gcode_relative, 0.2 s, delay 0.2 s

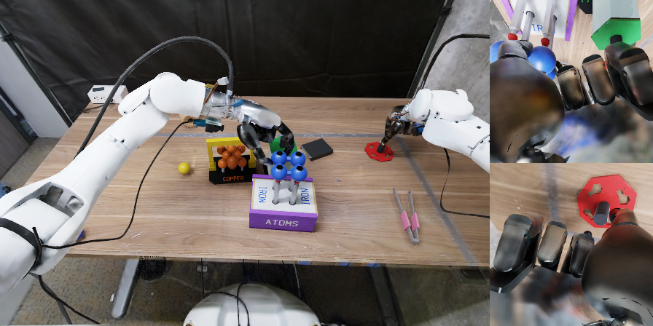R 670 -430 61, 0 1 -100, -84 55 1, 38, tips -24 -137 242, -22 -187 242, -3 -138 146, 20 -138 142, 36 -148 131. L 462 -45 188, -38 -34 -86, 65 -76 2, 35, tips -31 145 230, -32 190 231, -6 148 137, 11 154 131, 27 162 117. Camera 30 23 631, 68 1 -73, 1 -100 -1

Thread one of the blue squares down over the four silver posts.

T1 G91 G1 X0.0 Y0.0 Z0.0 A0.0 B0.0 C0.0 S40.7
T2 G91 G1 X-0.3 Y0.2 Z-4.3 A0.0 B0.0 C0.0 S21.6
